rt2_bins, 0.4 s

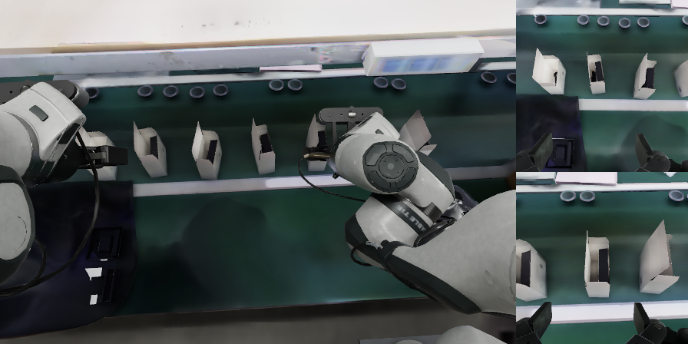R 496 -163 208, 57 -5 -82, -5 -100 2, 89. L 404 316 372, 45 0 -89, 0 -100 0, 89. Camera 121 39 852, 45 -3 -89, -6 -100 0

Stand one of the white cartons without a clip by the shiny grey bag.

0 142 125 109 129 128 128 0 128 128 128 128 128 128 0
